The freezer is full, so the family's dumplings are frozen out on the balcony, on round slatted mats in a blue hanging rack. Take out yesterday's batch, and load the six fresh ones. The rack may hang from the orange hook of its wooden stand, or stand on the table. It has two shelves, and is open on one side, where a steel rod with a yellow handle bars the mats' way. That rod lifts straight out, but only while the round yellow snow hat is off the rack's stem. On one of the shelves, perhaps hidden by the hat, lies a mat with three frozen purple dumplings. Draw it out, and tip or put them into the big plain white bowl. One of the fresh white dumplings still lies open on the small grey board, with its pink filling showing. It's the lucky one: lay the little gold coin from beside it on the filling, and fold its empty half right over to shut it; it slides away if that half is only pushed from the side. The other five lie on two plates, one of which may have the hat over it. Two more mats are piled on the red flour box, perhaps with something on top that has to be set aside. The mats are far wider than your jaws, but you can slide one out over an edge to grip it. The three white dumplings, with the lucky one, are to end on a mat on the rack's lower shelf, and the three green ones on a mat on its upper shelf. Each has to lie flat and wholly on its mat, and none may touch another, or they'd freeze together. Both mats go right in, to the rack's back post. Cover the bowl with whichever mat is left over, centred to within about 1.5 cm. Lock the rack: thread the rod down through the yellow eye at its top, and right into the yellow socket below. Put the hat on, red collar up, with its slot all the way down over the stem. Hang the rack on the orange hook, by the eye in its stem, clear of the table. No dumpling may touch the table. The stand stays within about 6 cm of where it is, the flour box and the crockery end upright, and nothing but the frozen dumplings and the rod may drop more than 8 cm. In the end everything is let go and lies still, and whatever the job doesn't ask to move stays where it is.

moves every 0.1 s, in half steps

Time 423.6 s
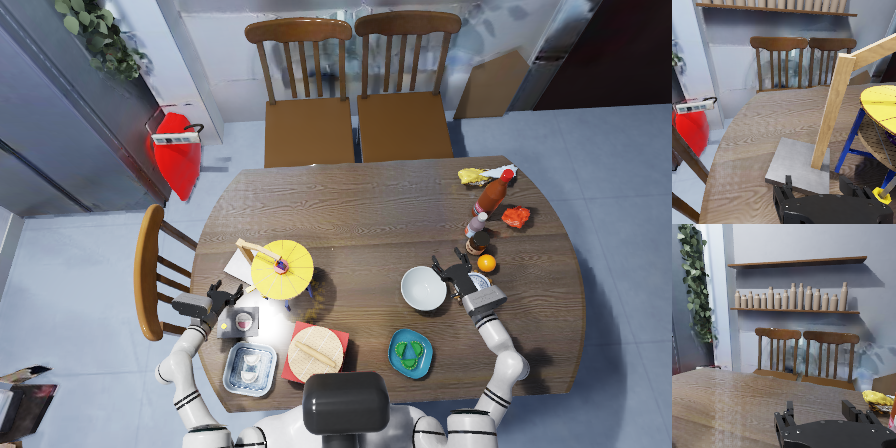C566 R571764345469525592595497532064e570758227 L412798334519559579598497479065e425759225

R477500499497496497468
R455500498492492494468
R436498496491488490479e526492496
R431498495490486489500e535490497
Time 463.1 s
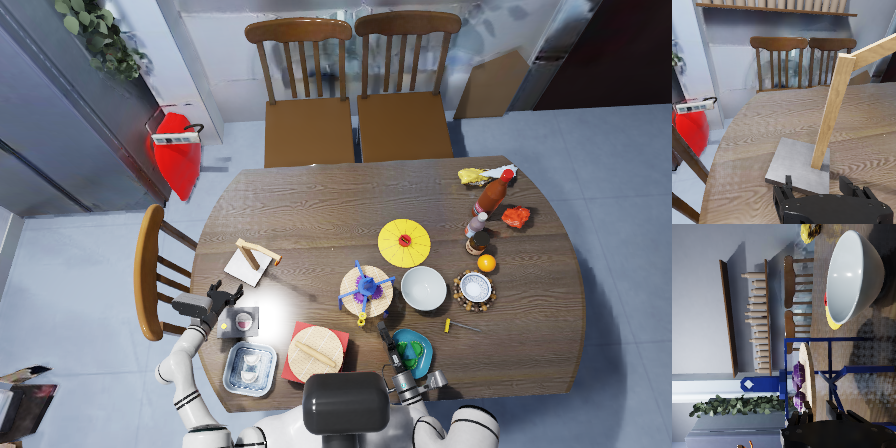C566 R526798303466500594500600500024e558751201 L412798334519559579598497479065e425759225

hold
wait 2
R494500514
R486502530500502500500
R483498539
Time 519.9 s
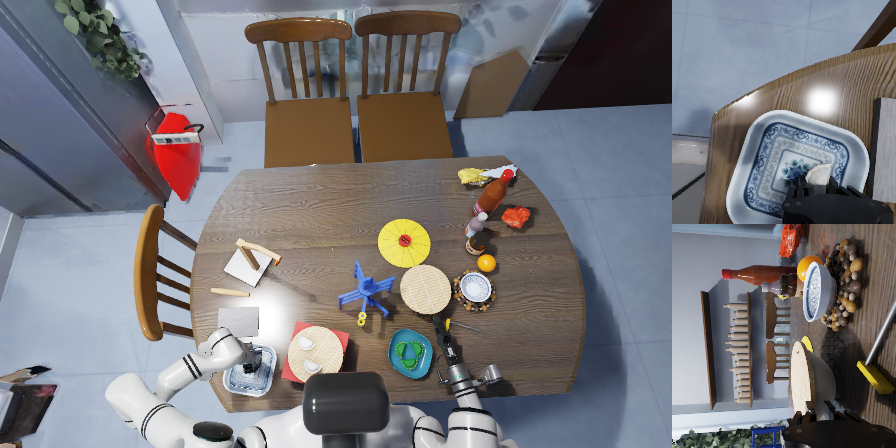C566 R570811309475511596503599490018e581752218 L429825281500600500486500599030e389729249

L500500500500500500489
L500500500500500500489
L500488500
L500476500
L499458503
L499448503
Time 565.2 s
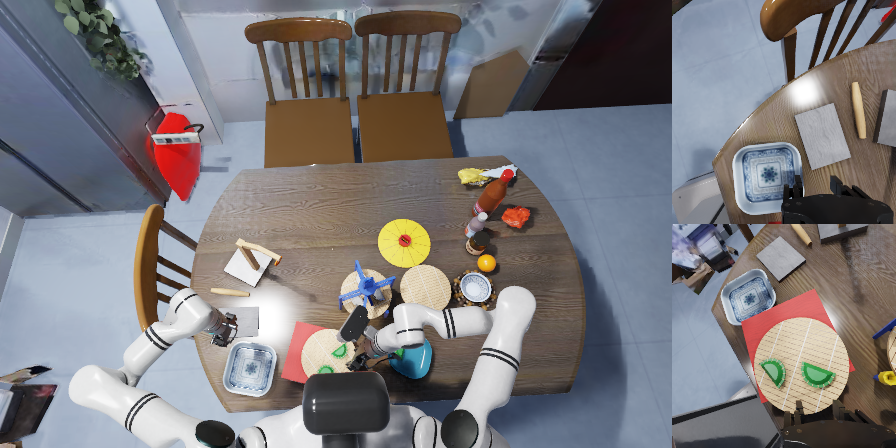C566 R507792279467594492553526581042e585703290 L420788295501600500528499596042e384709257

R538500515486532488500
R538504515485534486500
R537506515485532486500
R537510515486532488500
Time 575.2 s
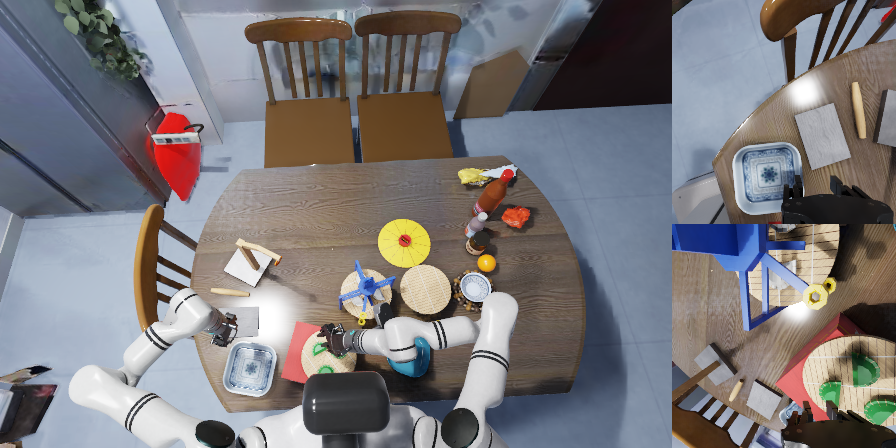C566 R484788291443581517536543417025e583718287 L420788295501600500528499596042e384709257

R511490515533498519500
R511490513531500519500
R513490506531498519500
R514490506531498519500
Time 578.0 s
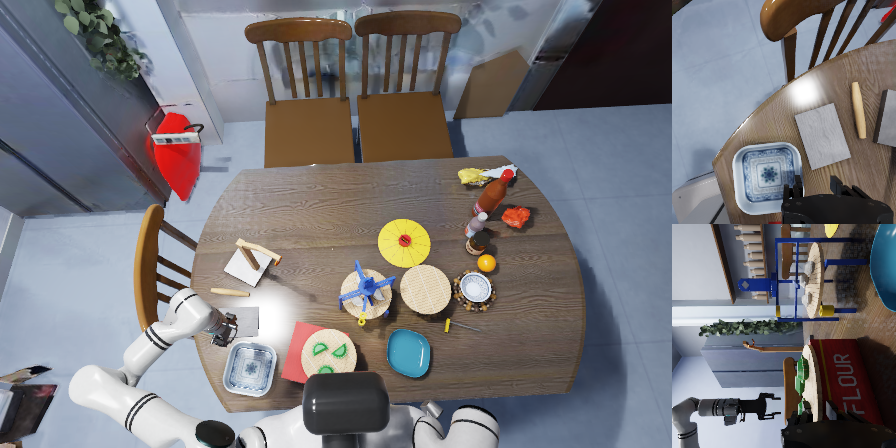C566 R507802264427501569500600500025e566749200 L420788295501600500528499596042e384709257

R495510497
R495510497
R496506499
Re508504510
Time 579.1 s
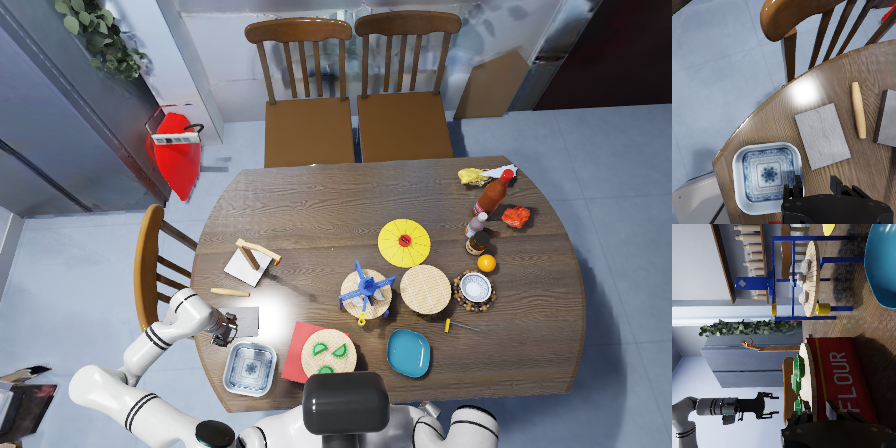C566 R506804264428500569500600500025e566751203 L420788295501600500528499596042e384709257

R475500521
R468500525
R469500523
R478498518
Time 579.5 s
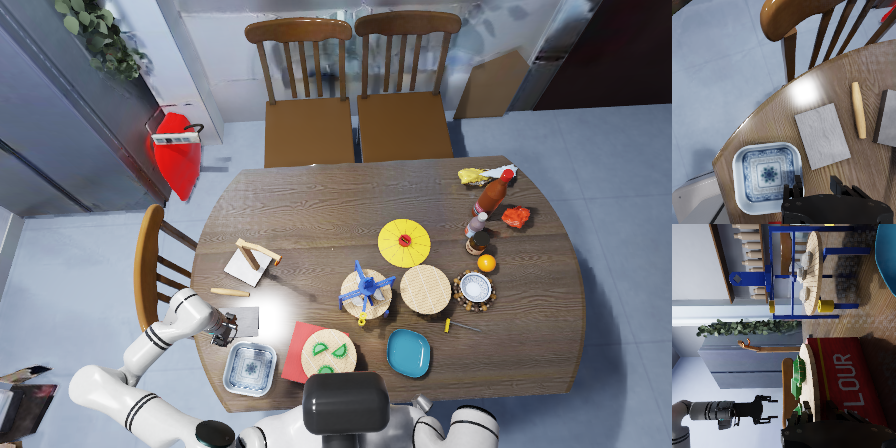C566 R502804268428501569501600500025e564752203 L420788295501600500528499596042e384709257

R485496511
R487498511
R489498506502500499476
R494498502502500499476
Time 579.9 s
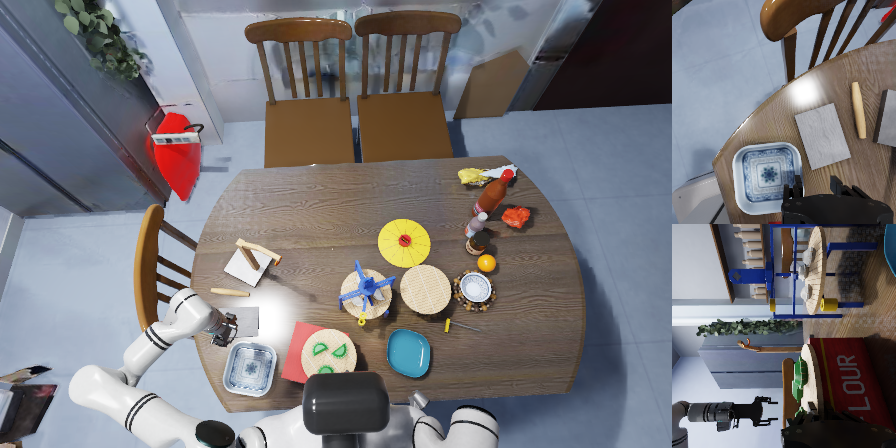C566 R500804270428500569501600500010e564752204 L420788295501600500528499596042e384709257

R496500499501500502487e508502506
R497502499500500500494e508502506
R500500500500500500494
R500500500500500500494
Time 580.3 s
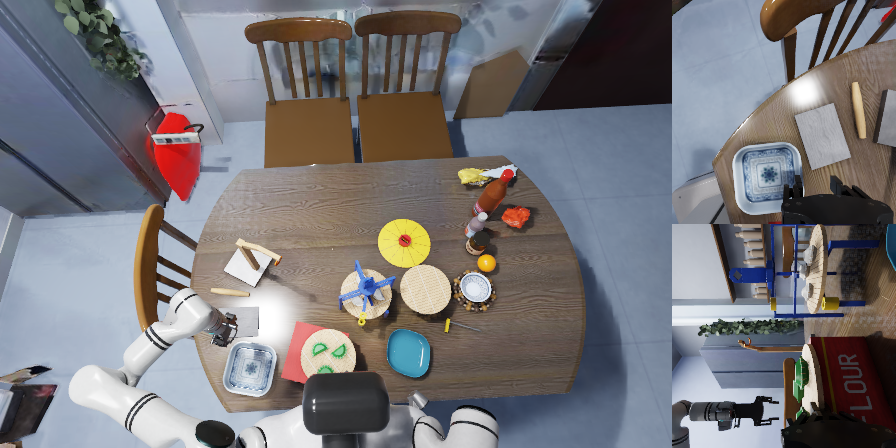C566 R499803270428500569500600501007e564752204 L420788295501600500528499596042e384709257

R500492500
R500484500
R499480496
R499480496
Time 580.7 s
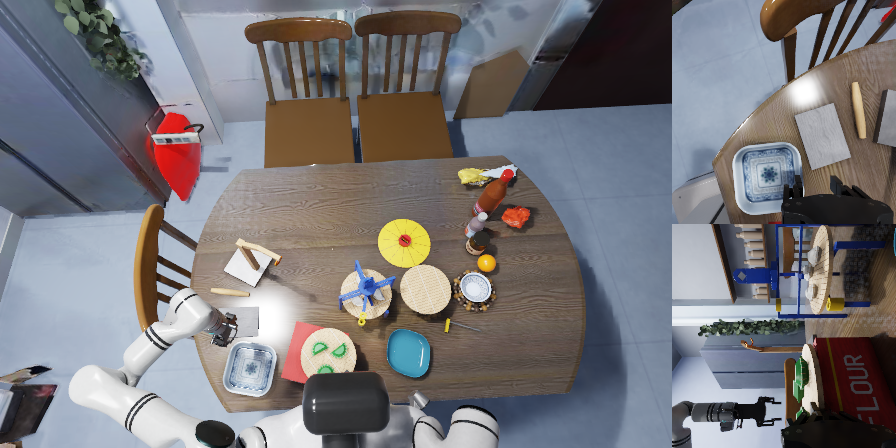C566 R499801270428500569500600500007e565751201 L420788295501600500528499596042e384709257

R499488498
R499494498
R497496499
R497496499
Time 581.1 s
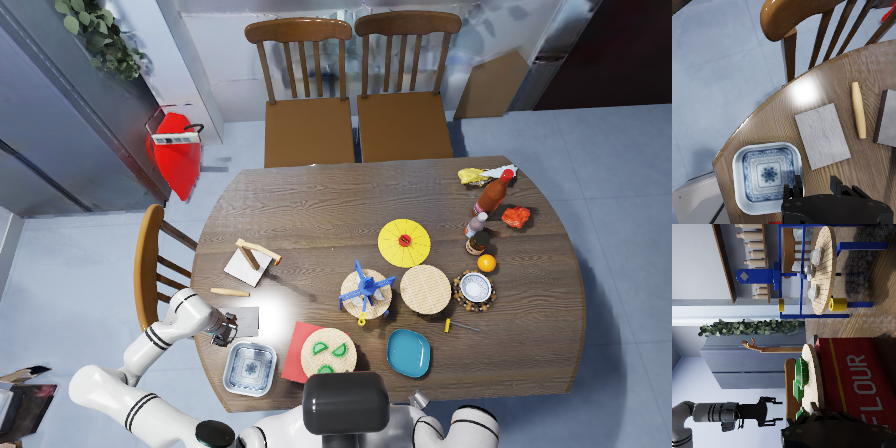C566 R500800270428500569500600500007e566750200 L420788295501600500528499596042e384709257

R497498499
R497498499
R497494499
R496494501
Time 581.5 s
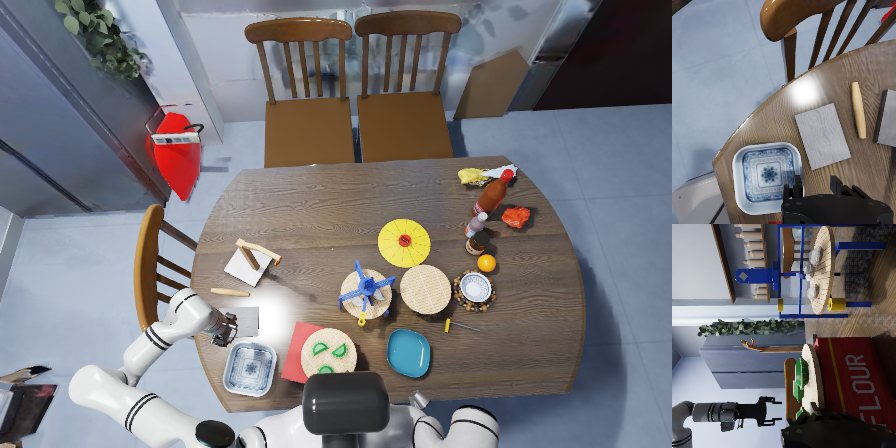C566 R500800270428500569501600500007e566750200 L420788295501600500528499596042e384709257

R497494499
R497496499
R497496499
R496496501
R496494501
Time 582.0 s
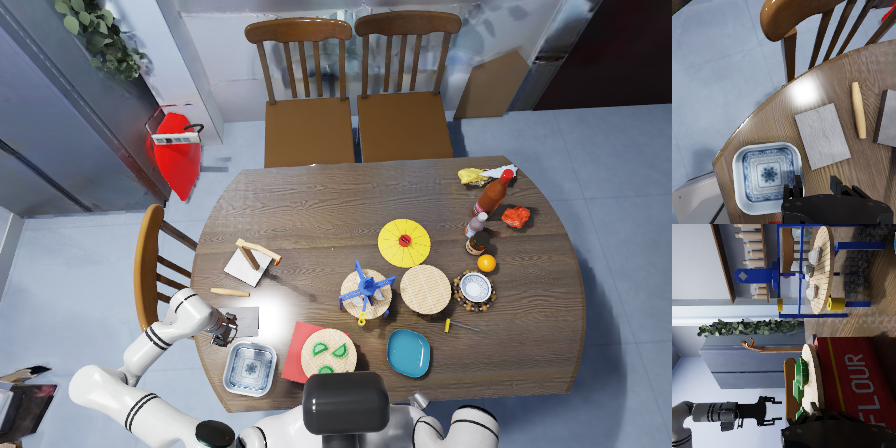C566 R500800270428500569500600500007e566749200 L420788295501600500528499596042e384709257

R496494501
R518492503500508500494
R539490504500516500494
R561492506500522500494
R569490505501524502494
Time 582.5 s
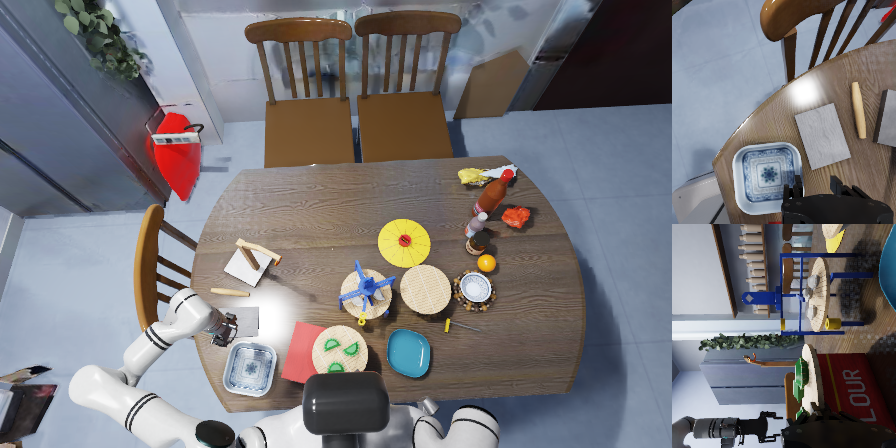C566 R509799271436501577500600500007e565747197 L420788295501600500528499596042e384709257

R556490503501520502494
R554490504502520499494
R564488504502524499494
R558492504501522502494
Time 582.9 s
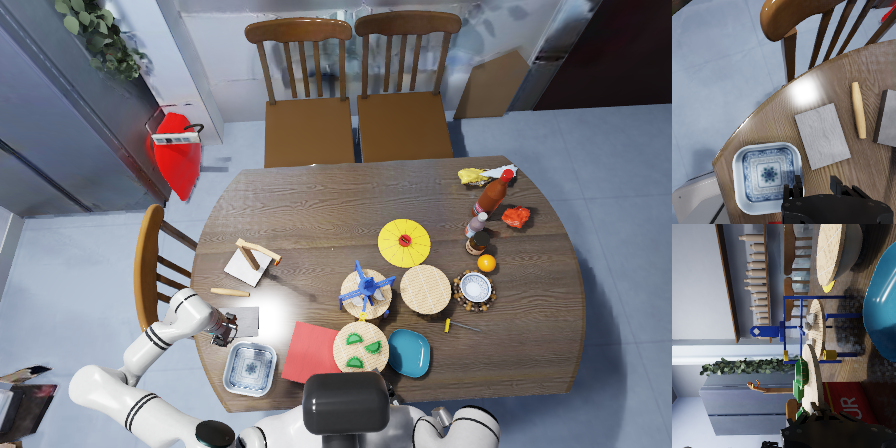C566 R521798272449501586500600500007e564746194 L420788295501600500528499596042e384709257

R554492504501520502494
R552490506503520501494e502492493
R550490505500518500494e504492492
R532492502500512500494
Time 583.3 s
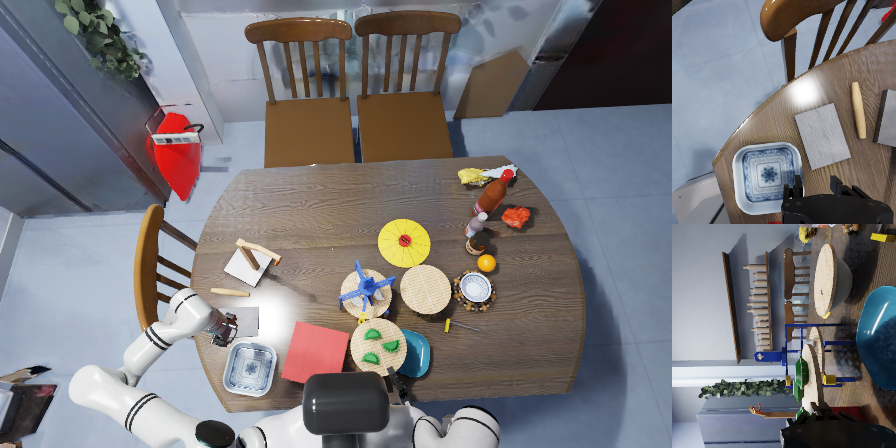C566 R531797273460501592500600500007e564744193 L420788295501600500528499596042e384709257

R517494513500508500494
R507496523503506501494
R506494525503506501494
R503494522
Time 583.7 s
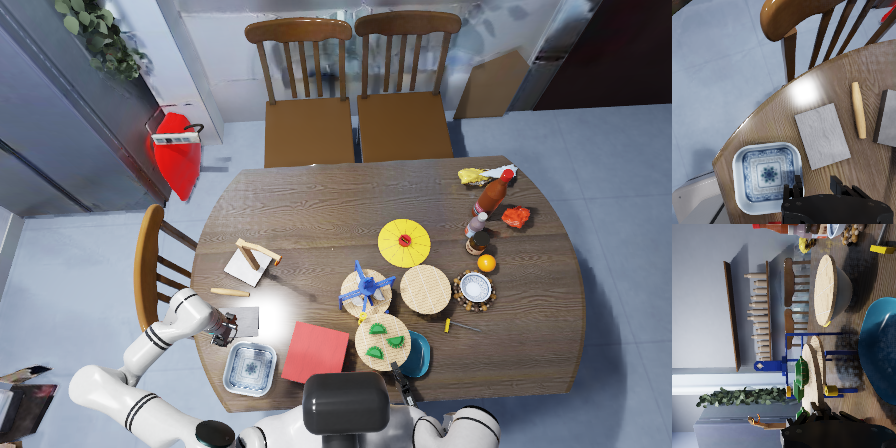C566 R533796277464500593500600500007e563744192 L420788295501600500528499596042e384709257

R502494518
R503496516500504500494
R503494516
R502496514503504501494e512502505
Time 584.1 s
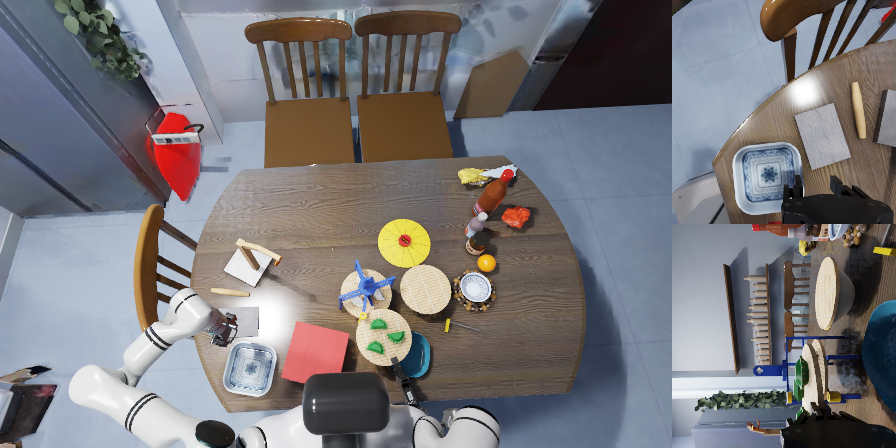C566 R534796280466501594500600499007e563744192 L420788295501600500528499596042e384709257

R502496512e514504506
R502496506
R501496502
R498496501
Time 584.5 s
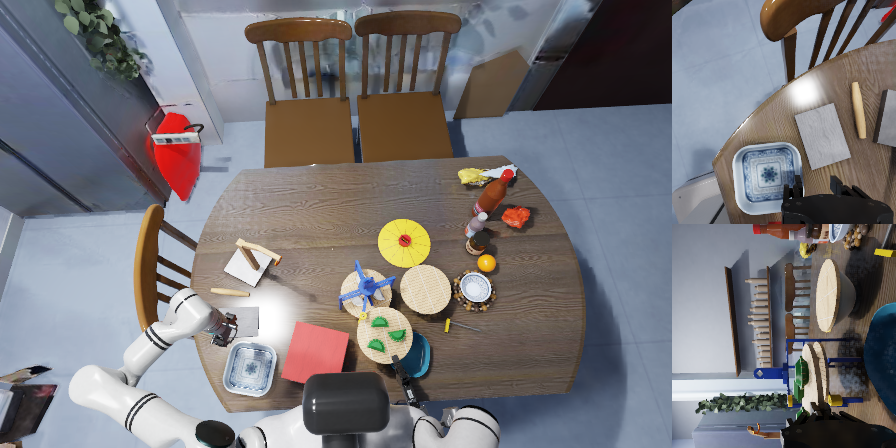C566 R534796281467500594500600500007e564745193 L420788295501600500528499596042e384709257

R498496501
R498496501
R498496501
R499496503
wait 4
R494500519
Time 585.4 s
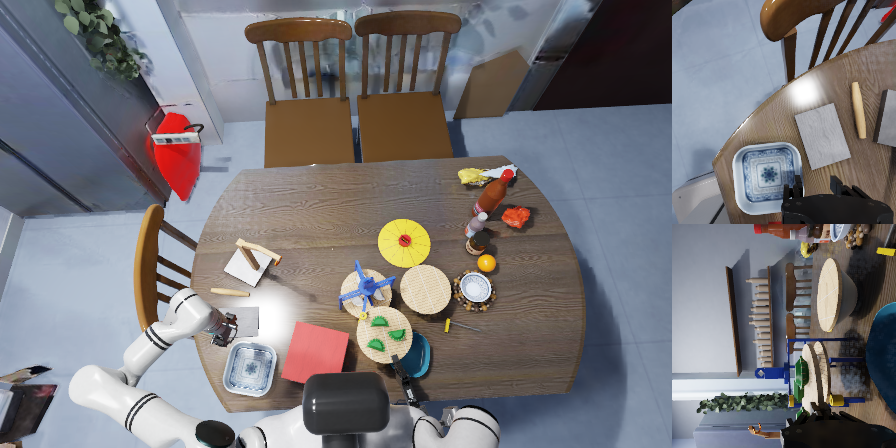C566 R534796282467500594500600500007e564745194 L420788295501600500528499596042e384709257

R485502538498502501494
R479500557
R477502564
R486502542
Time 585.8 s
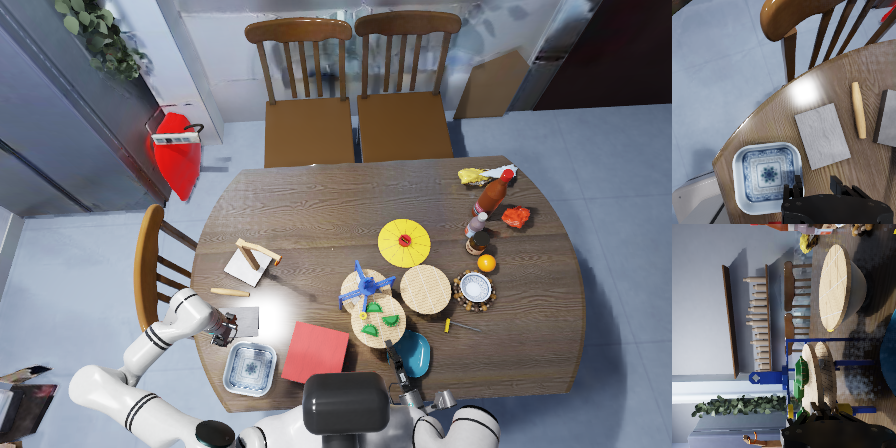C566 R530796291467501594500600499007e563747196 L420788295501600500528499596042e384709257

R486500542
R482502556e506518525
R484496543e509514522
R485498538
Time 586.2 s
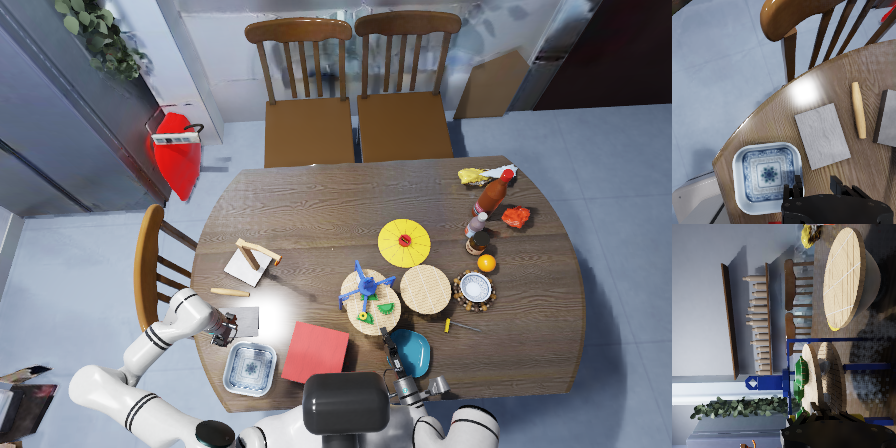C566 R527797301467500595500600499007e563750200 L420788295501600500528499596042e384709257

R486502542
R487496538
R490498528
R492500526
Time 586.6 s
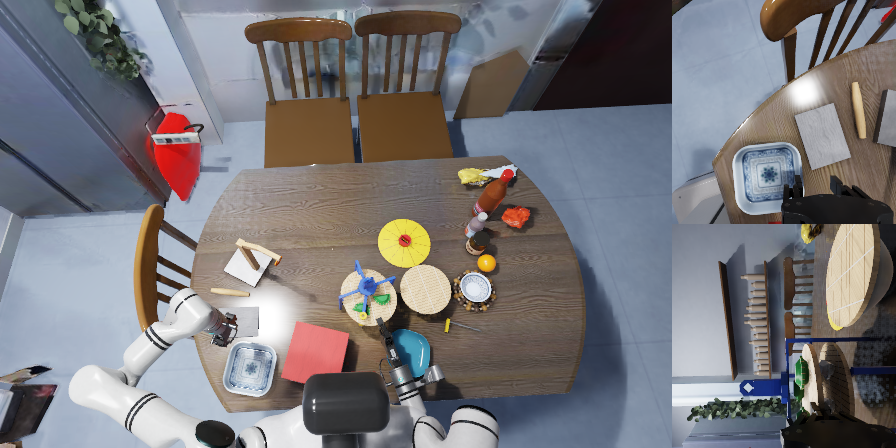C566 R524797308467500594500600499007e563752204 L420788295501600500528499596042e384709257

R492498526e511508520
R493500523e515508520
R496500514
R497502509
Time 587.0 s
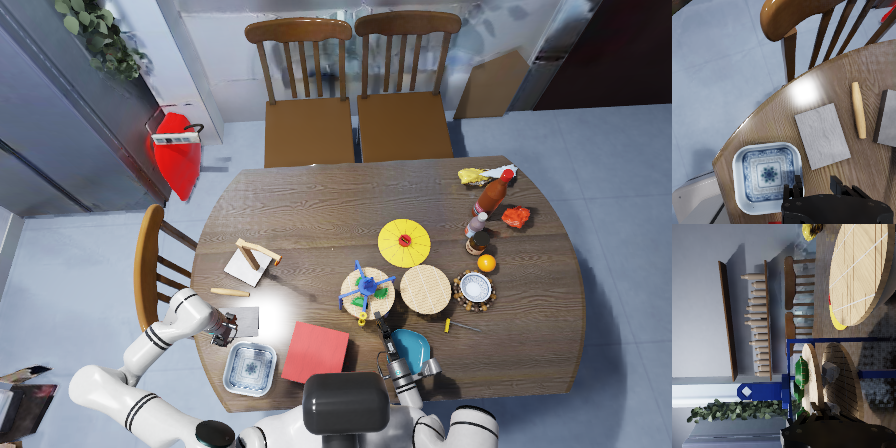C566 R523797312467500595499600500007e564754207 L420788295501600500528499596042e384709257

R495502512
R496500514
R499500509
R498502507e513504513
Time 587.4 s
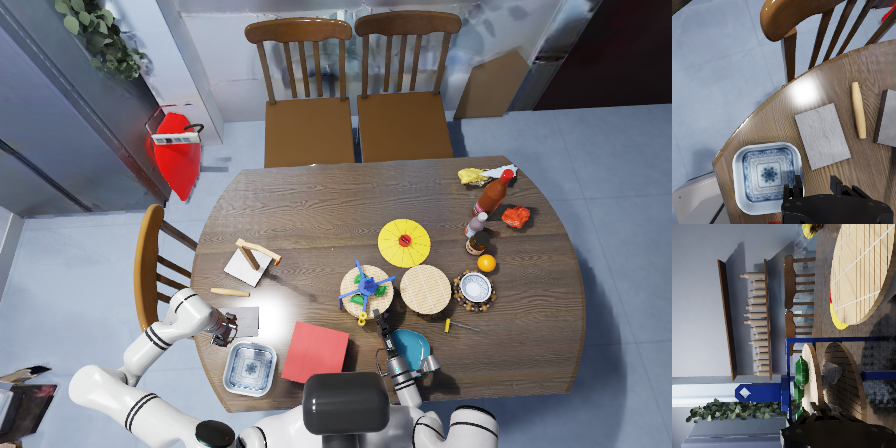C566 R522797314467500595500600500007e564754208 L420788295501600500528499596042e384709257

R499504509e516504516
R500502506500500500516
R501502502500500500516
R500502500500500500513
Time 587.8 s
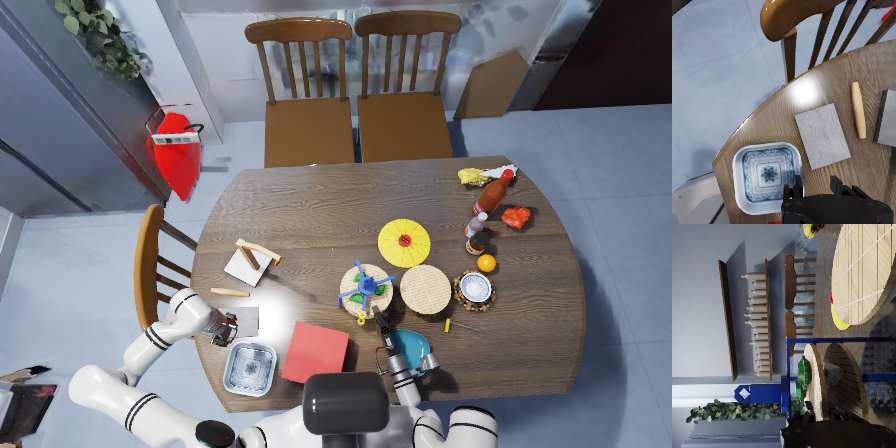C566 R522797315467500595500600500021e566755210 L420788295501600500528499596042e384709257

R500504500
R500504500
R502504499
R502504499
R502504499
R502504499
R502504499
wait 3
R506502479
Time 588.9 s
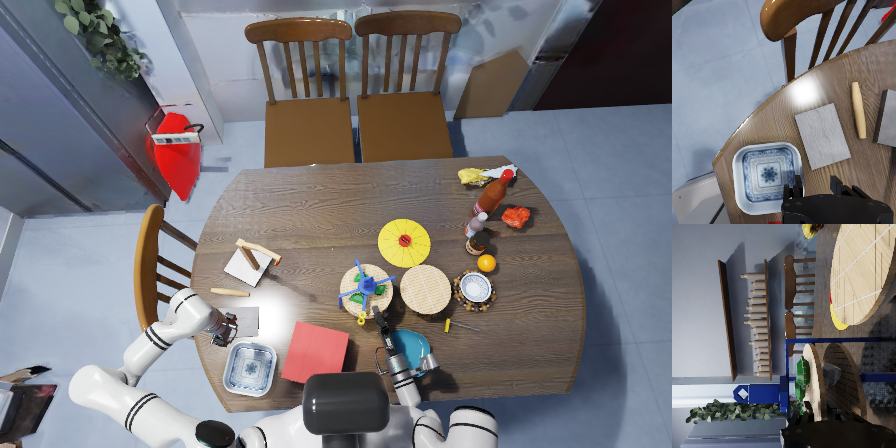C566 R522797315467500595500600500022e566755210 L420788295501600500528499596042e384709257

R514504460
R523508446499498496500
R528508443498498492500
R534512462491498480500
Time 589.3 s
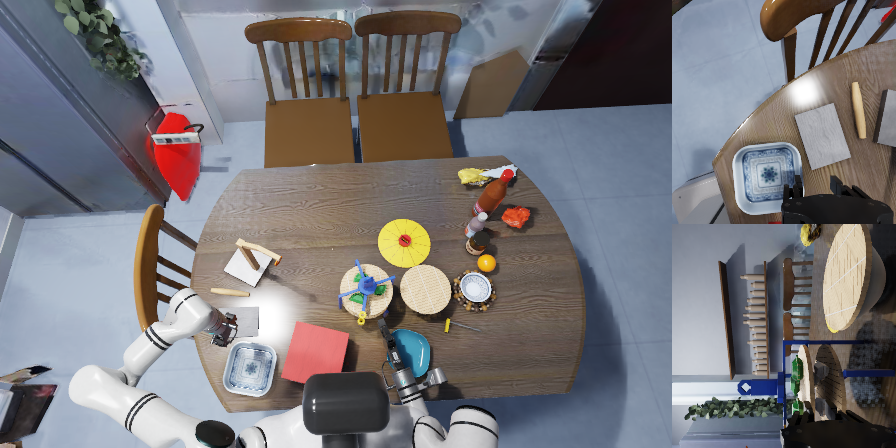C566 R526798305467501594501600499022e568752205 L420788295501600500528499596042e384709257

R541516483488496470500
R547518489487496466500
R548520491486496464500
R545520490486496464500
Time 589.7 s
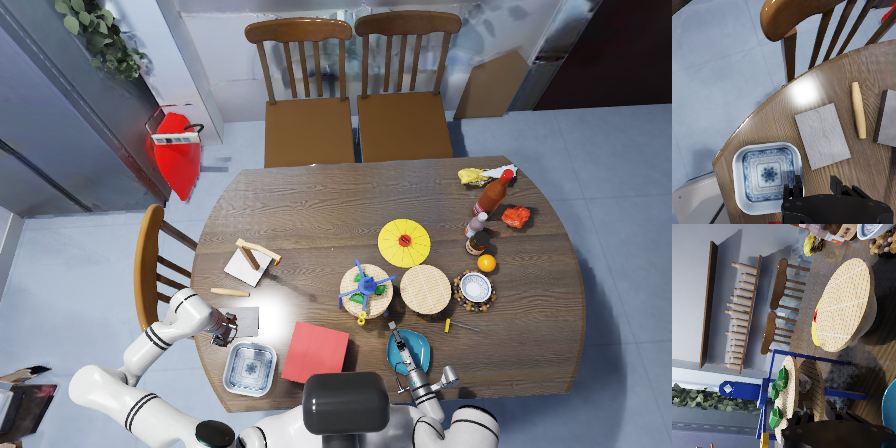C566 R535801303467517593525596491022e575745198 L420788295501600500528499596042e384709257

R547520489486496464500
R547520489484498465500
R546518492484498465500
R546518492486496464500
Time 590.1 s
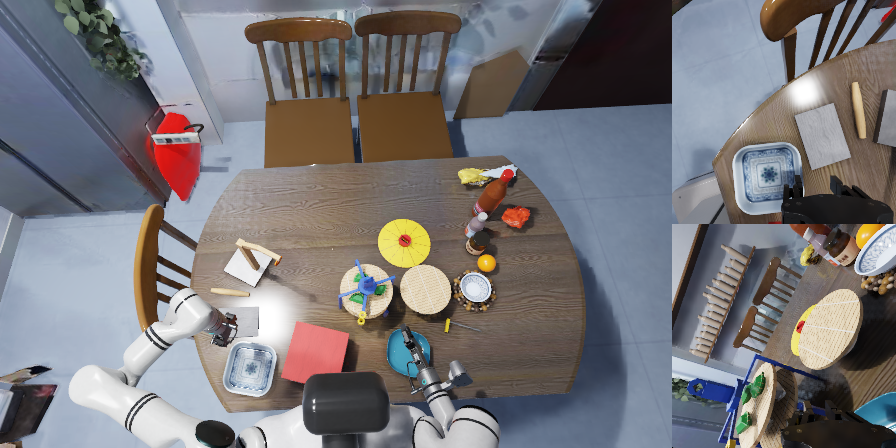C566 R546806302473536589551584481022e578738192 L420788295501600500528499596042e384709257

R546518492486496464500
R545518490484496465500
R546516492486496464500
R548518491486496464500
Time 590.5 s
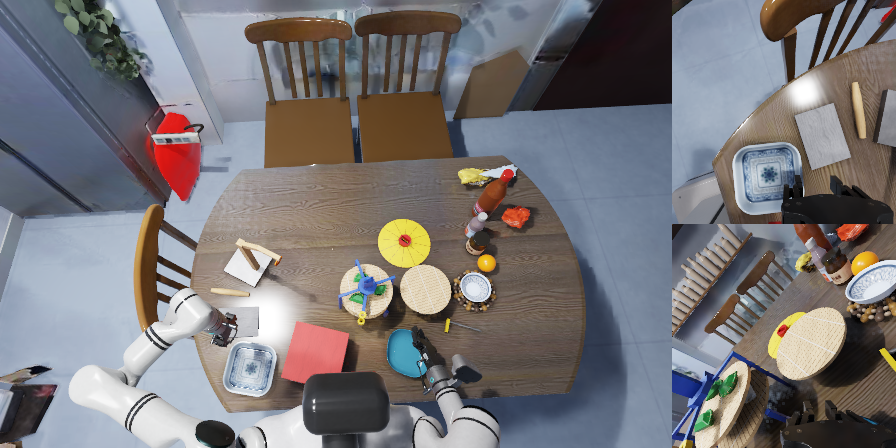C566 R555809301481549585569568476022e579736190 L420788295501600500528499596042e384709257

R546518492486498464500
R546516493486498464500
R544514494487498466500
R544514494487496466500
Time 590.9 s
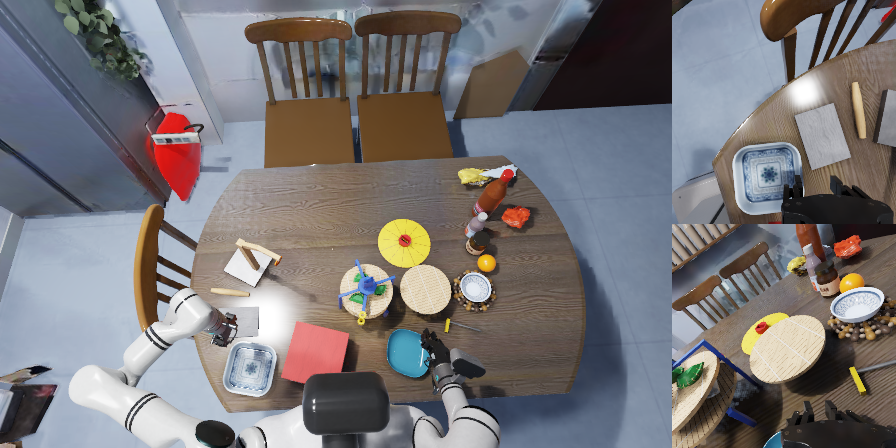C566 R566813299495562578586542471022e576736189 L420788295501600500528499596042e384709257

R546516493487496466500
R541512497488498468500
R534508500489498474500
R526506502493498479500
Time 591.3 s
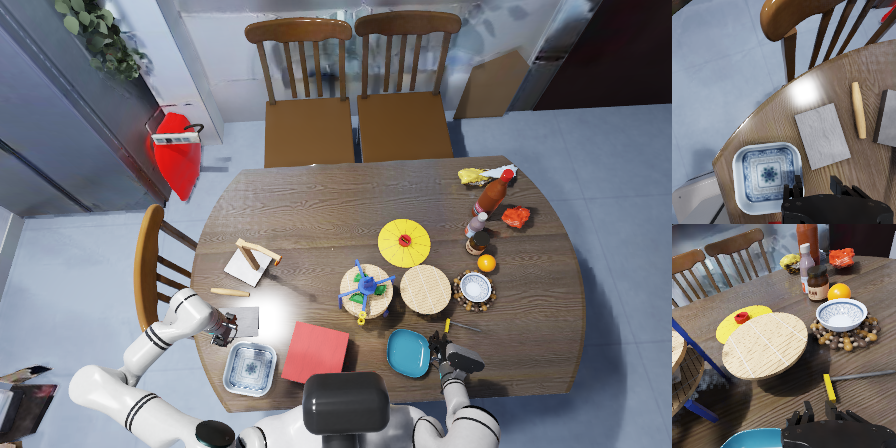C566 R574816298508569572593520470022e574738190 L420788295501600500528499596042e384709257

R515504501496498489500
R511502501497498490500
R515502499496498489500
R515502499496500489500
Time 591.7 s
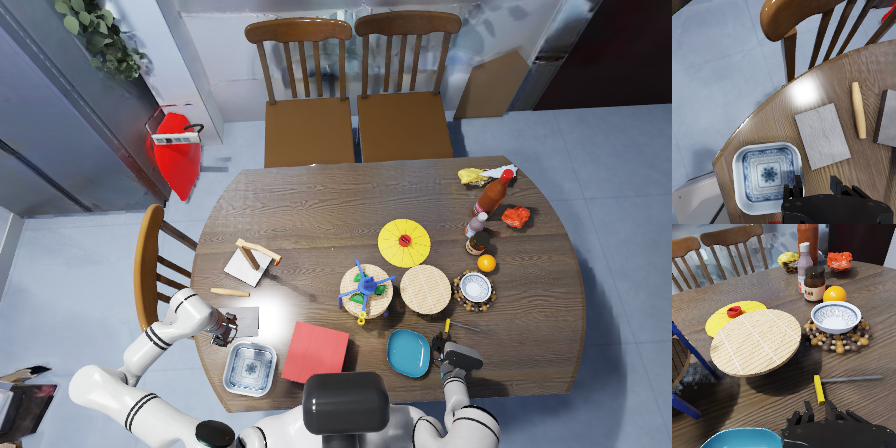C566 R577817297513570570595512471022e573739191 L420788295501600500528499596042e384709257

R513502502496500489500
R513502502496498489500
R511502503497498490500
R509502501499500492500
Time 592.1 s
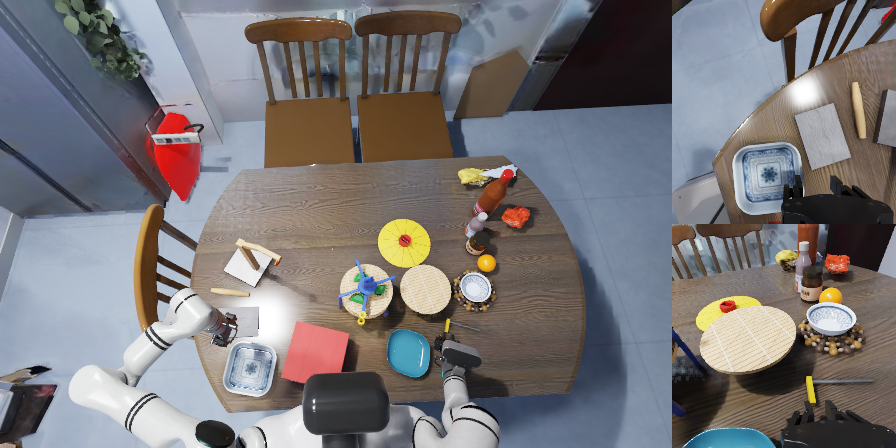C566 R580818297518571568596504471022e572741192 L420788295501600500528499596042e384709257

hold
Re511498501
Re515496501
hold
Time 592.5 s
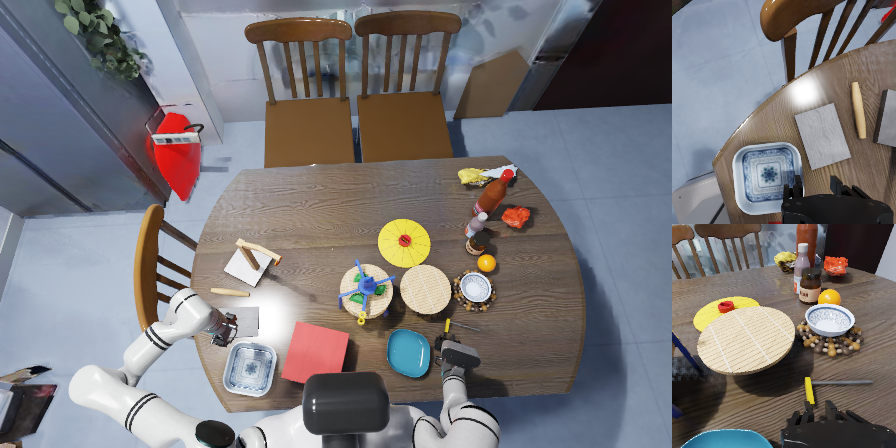C566 R580818297519570568595503470022e573741192 L420788295501600500528499596042e384709257

hold
hold
R502512512
R506526525
R505528534
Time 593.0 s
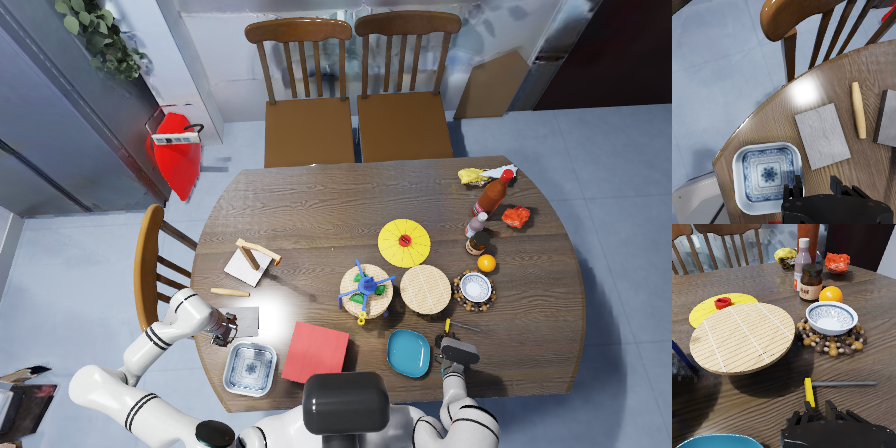C566 R582821300519571568596502471022e574743195 L420788295501600500528499596042e384709257

R502530537501498502500
R501522529e516516530
R500512521
R501504510500500500478
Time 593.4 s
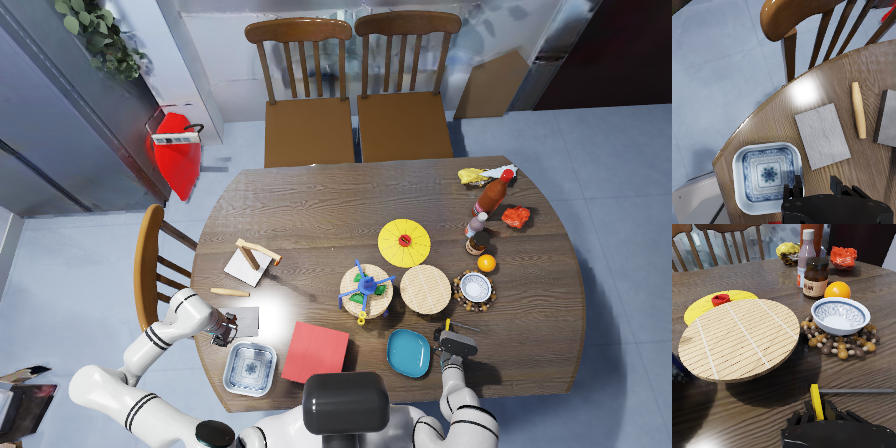C566 R582826305518571568596503472017e576747200 L420788295501600500528499596042e384709257

R501500504500500500478
R498500501501500502489
R498498501501500502494
R500500500500500500494
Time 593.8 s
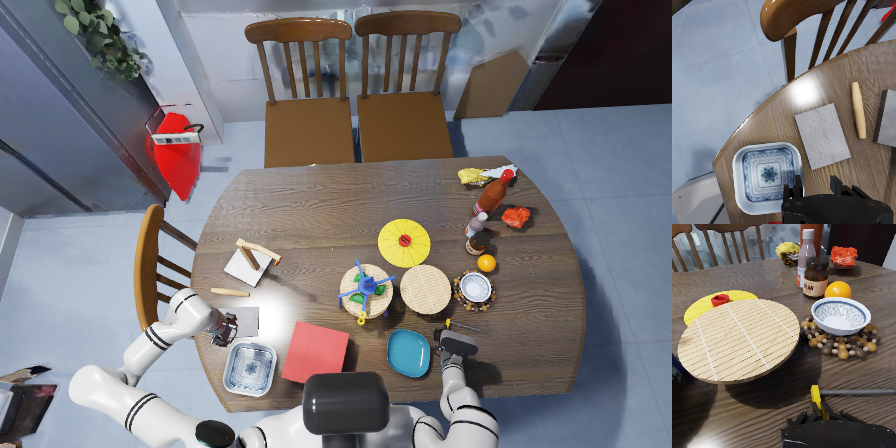C566 R582826305518571568596503472008e576747201 L420788295501600500528499596042e384709257

R500500500500500500494
R500488500
R499476503
R500464500
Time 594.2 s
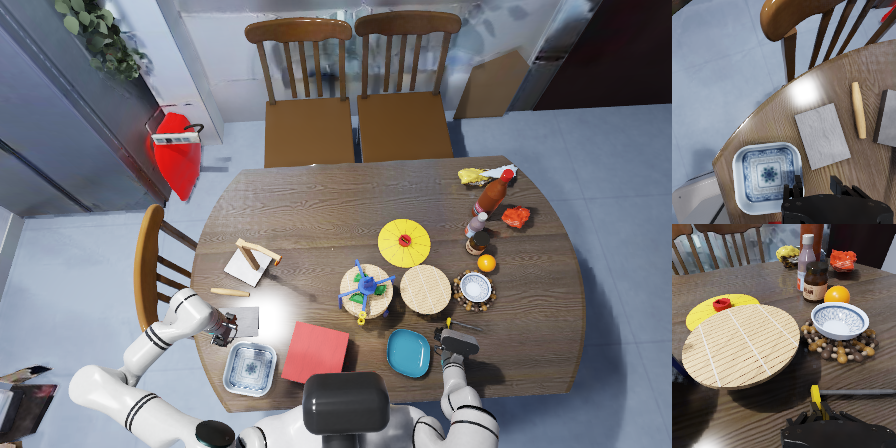C566 R582822305518571568596504472008e578746200 L420788295501600500528499596042e384709257

R499456498
R501464497
R501476497
R501490497
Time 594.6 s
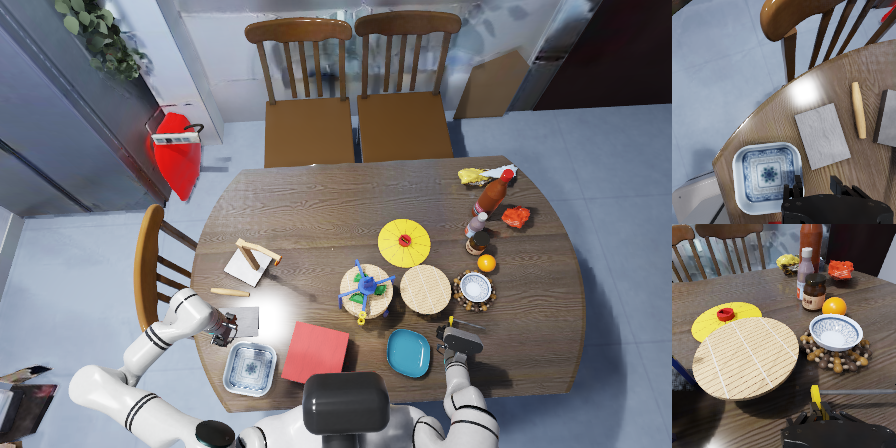C566 R582816305518571568596503472008e580744200 L420788295501600500528499596042e384709257

hold
hold
hold
R484488497502500508494
R471476495505500515494
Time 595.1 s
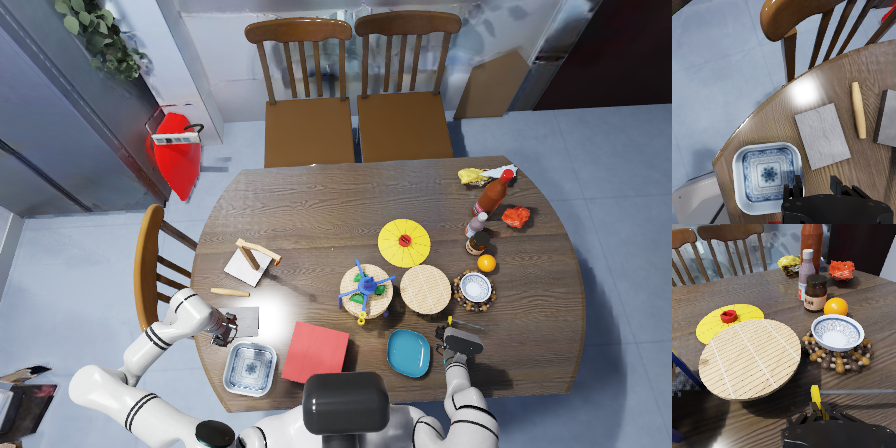C566 R580814305515571569596507472008e581742198 L420788295501600500528499596042e384709257

R455462491507500527494
R446454488509498535494
R441448486510498537494
R440448484508498537494
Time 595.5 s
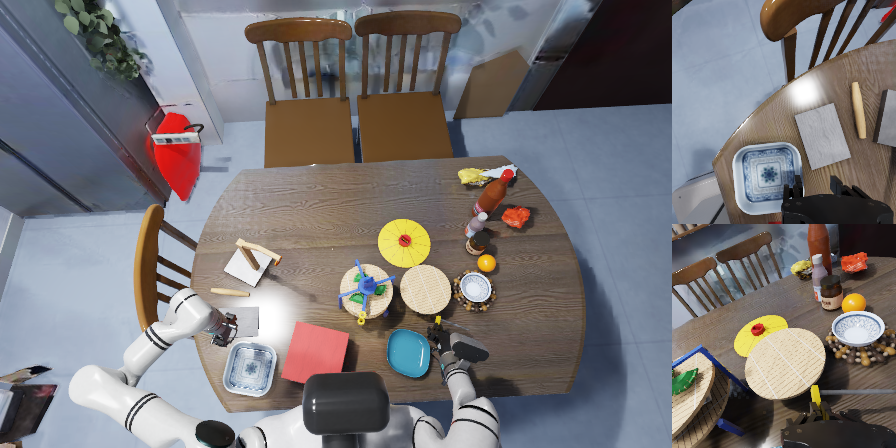C566 R568804303497567574591533474008e586734194 L420788295501600500528499596042e384709257

R439448486508498537494
R438448484510498537494
R438446484510498537494
R439446486508498537494
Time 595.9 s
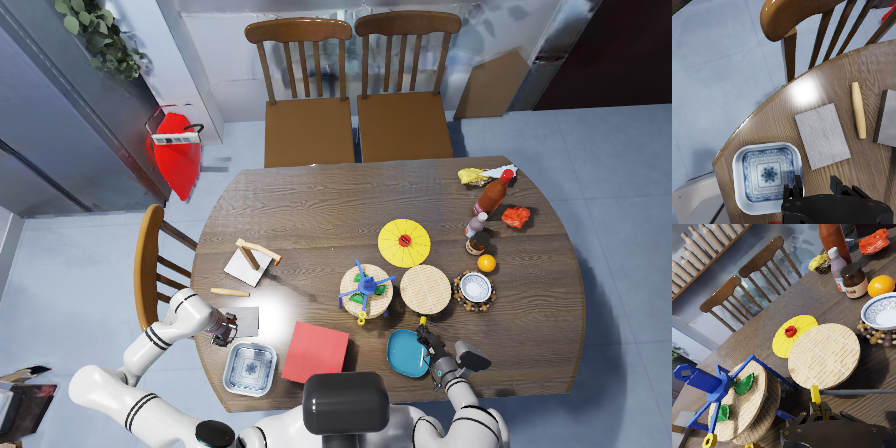C566 R554793300478559578578558478008e590726190 L420788295501600500528499596042e384709257

R439446486510498537494
R439446486510498537494
R441446486509500539494
R441446487510500539494
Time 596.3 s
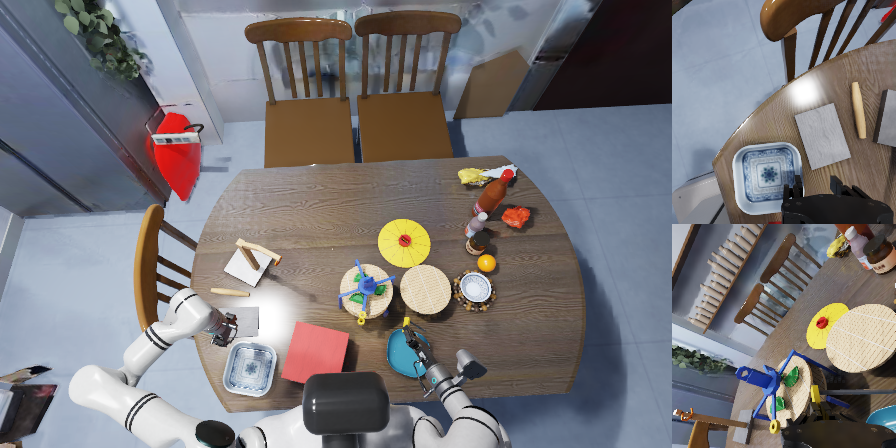C566 R541781298462544581559579484008e592720188 L420788295501600500528499596042e384709257

R441446487510498537494
R439446488510498537494
R437444489510498537494
R440444490510500539494
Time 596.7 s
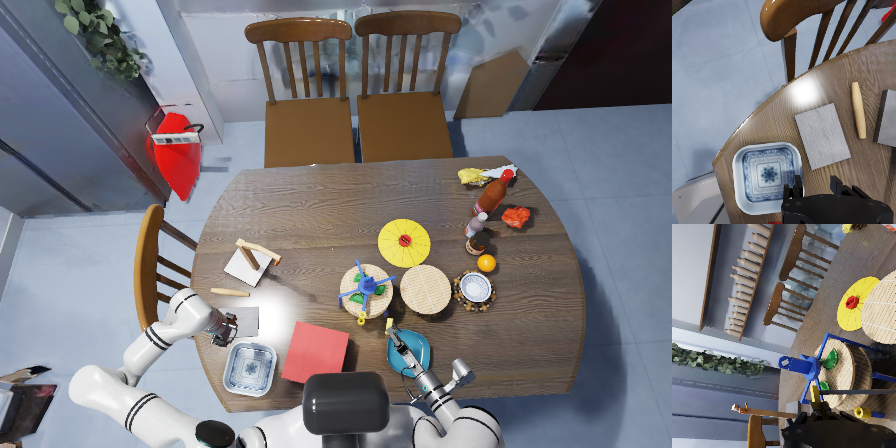C566 R529771295452529583538592490008e593719188 L420788295501600500528499596042e384709257

R441442492510500539494
R441442492510498539494
R439440499510498539494e473538500
R439444507512500536494e463548502
